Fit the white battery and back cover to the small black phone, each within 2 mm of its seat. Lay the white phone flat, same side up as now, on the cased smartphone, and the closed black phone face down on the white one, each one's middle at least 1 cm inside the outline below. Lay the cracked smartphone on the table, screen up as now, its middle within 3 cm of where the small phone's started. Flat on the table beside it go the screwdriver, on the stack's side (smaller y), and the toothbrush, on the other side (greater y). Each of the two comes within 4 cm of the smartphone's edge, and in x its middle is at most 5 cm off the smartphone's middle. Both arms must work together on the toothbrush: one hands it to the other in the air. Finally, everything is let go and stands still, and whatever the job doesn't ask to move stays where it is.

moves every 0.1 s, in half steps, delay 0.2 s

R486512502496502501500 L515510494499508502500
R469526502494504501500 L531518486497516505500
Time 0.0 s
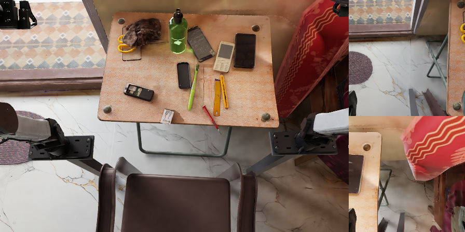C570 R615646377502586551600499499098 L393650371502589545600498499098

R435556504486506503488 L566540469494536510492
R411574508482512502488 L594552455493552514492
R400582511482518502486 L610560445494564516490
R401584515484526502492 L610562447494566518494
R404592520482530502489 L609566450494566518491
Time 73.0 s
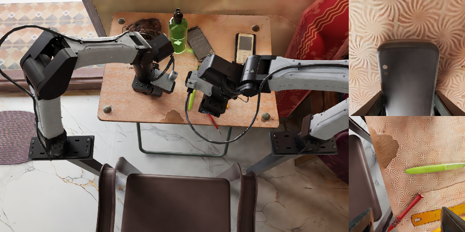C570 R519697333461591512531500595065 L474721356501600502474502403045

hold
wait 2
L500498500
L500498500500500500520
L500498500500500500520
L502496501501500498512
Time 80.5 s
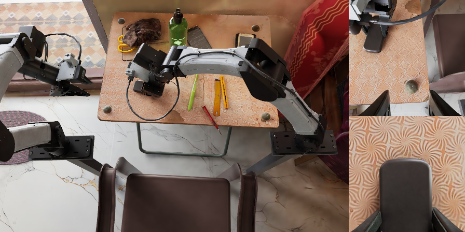C570 R472722357458590510523500597045 L434687339570571494492500400037

R514492497499500494504
R514470497
R513446495
R525430502499508496500
R533416508502514500500
R568416524502532501500
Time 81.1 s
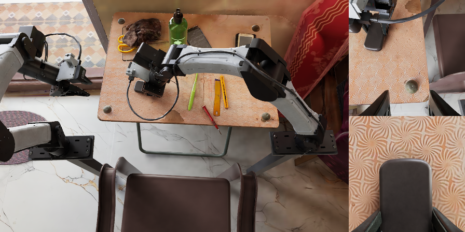C570 R474721356461592509523501597045 L434687339570571494492500400037

R598410537503548503500
R629416552505566505500
R636426563508576508500
R640438565508582508500
R640444565511584510500
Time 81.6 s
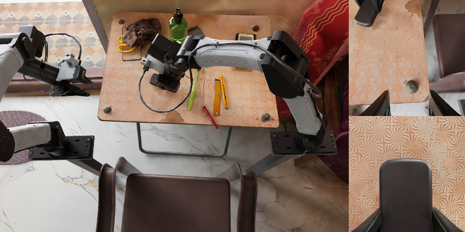C570 R491715360468594514543501590045 L434687339570571494492500400037

R641446567511586510500
R643446567511586510500
R645446566512586507500
R648450563512584505500
R653456558511584503500
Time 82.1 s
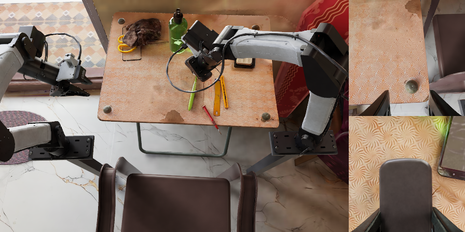C570 R520710372479593529581500558045 L434687339570571494492500400037

R660460552509584502500
R656464547508580500500
R652468544508578498500
R618482534508562498500
R591494526505548497500
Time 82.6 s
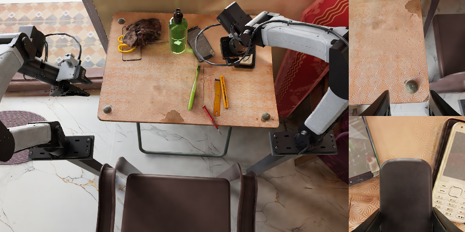C570 R549706385496592538599500511045 L434687339570571494492500400037

R551510516505530497500
R522522515505518497500
R510520508505510497500
R509514504505508495500
R513500501505506497500
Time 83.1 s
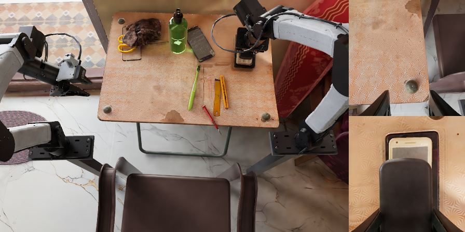C570 R561708391504592539599500488045 L434687339570571494492500400037

R511492501507506496500
R513492501505506497500
R512494499505506495500
R514494498505506495500
R512494497505506495500
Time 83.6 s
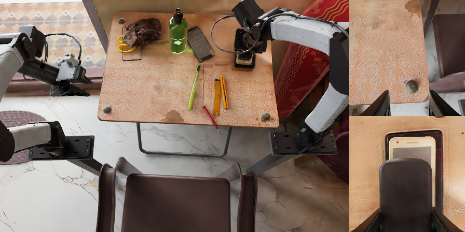C570 R561710391504592539599501487045 L434687339570571494492500400037

R514494498505506495500
R514494498505506495500
R514494498505506495500
R514494497505506495500
R514494497505506495500
R512492497503506495500
R510490499503504497500
R508490500503504497500
R508492500503504497500
R508490498503504497500
R508490498503504497500
R508492500503504497500
R508490500503504497500
R508490500503504497500
R508490500503504497500
R508492498503504497500
R508492498503504497500
R508492498
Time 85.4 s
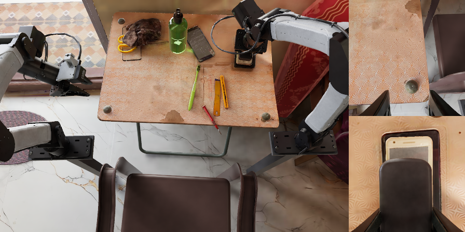C570 R562710391506592539599500486045 L434687339570571494492500400037

R508492498
R506492499
R505492497
R505492497
R505492497
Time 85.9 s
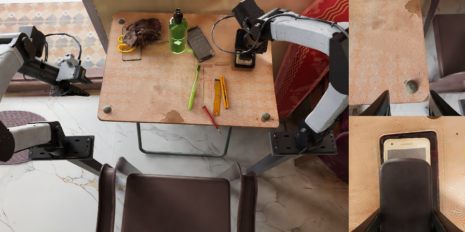C570 R562710391507592540599499485045 L434687339570571494492500400037

R504496501
R505498505
R506506515
R506512523
R503520526
R503524526
R497520521
R494516516
R495514512
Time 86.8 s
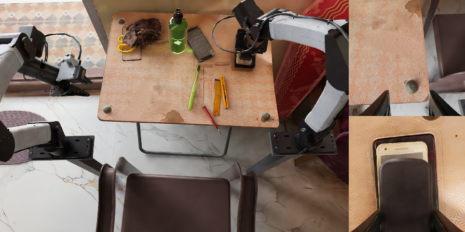C570 R563713393508592539599498483045 L434687339570571494492500400037

R496514507
R499514504
R500514502
R502512501500496498518
R502512500498496499518
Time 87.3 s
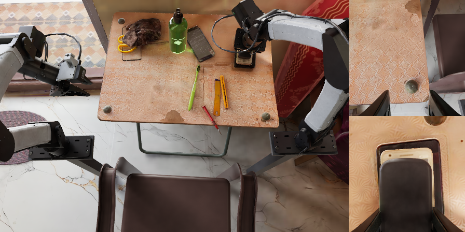C570 R562714395507591541599500483045 L434687339570571494492500400037

R502512500497496497512
R502512500
R502512500
R501512498
R504510499
R504510499
R502490500
R501470498
R500446500
R497426503500496500500
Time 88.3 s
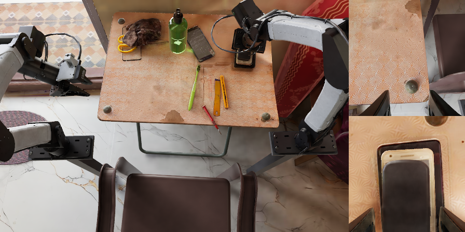C570 R562714395507591541599500484062 L434687339570571494492500400037

R468430498511482501511
R444442491517468502511
R400470486530448503519
R364494485538432503514
R348510487543424506509
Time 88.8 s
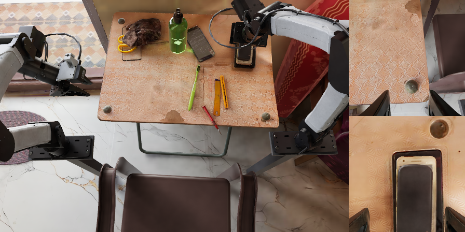C570 R558704395504589545600501491075 L434687339570571494492500400037

R341504501550422508500
R367504519544438511500
R389516524535450510500
R424532526522468507500
R446538524514480505500
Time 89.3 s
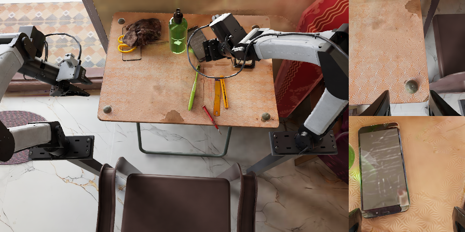C570 R533708392479577560594500533087 L434687339570571494492500400037

R463526516510486506500
R471512507505490505500
R478502502503492505500
R481502499503492503500
R483502498501492504500
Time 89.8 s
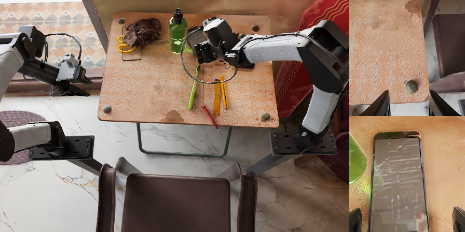C570 R527713395473573563592498540087 L434687339570571494492500400037

R483504496500492502500
R484506496500492502500
R484506496500492502500
R484506496500492502500
R484506496500492502500
R486506495500492502500
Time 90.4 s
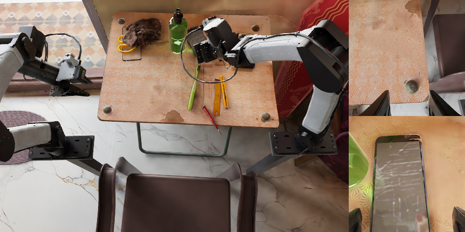C570 R526713396473572564591499540087 L434687339570571494492500400037

R488508495500494500500
R490510492498494500500
R490510492498494500500
R490510492
R490510494
R492510494
R490510494
R492510494
R492510494
R492510494
R492510494
R492510494
R492510494
R495508495
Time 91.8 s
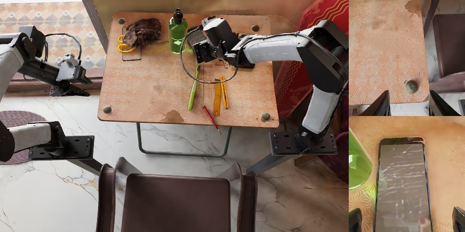C570 R525713396471571564591499542087 L434687339570571494492500400037

R496504499
R498500500
hold
R498502500
R497504503
R495510505
R494516510
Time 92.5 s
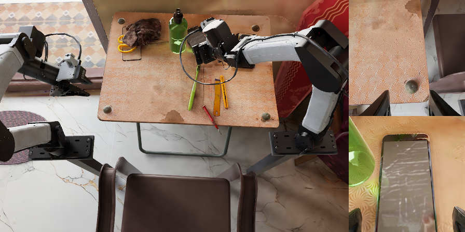C570 R525714395470572563590500544087 L434687339570571494492500400037

R494518510500502500500
R493516512
R493516512
R493514512
R494514510
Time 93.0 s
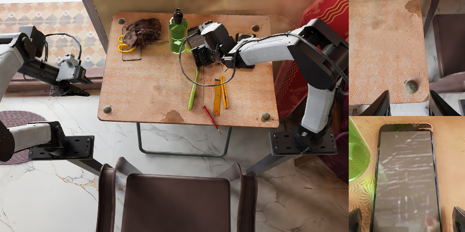C570 R524719395471573562590499544087 L434687339570571494492500400037

R500514506
R503514503
R504514501
R504512501
R504512501
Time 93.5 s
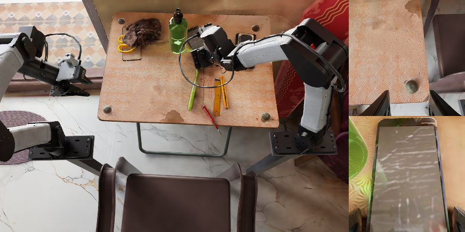C570 R524722396470572563590500544087 L434687339570571494492500400037

R506512500500502498491
R508512498497502497491
R508512498497502497482
R508512498497502497482
R508512498497502497482
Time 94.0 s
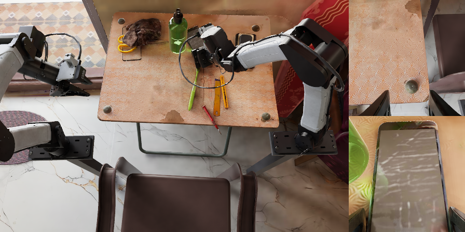C570 R523722396469570564590500544076 L434687339570571494492500400037

R510512498497502497482
R507512496497502497491
R508512498497502497491
R510506498497502497491
R510502498
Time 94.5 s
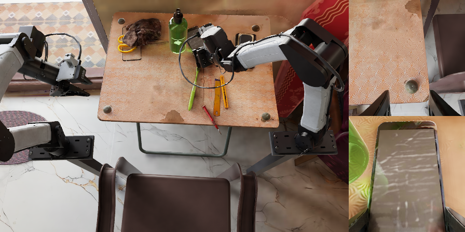C570 R523722396469570564590500544070 L434687339570571494492500400037

R514488497
R516474498
R522454490
R529436484
R539430457
R542426440502504501490
R543436409505508505490
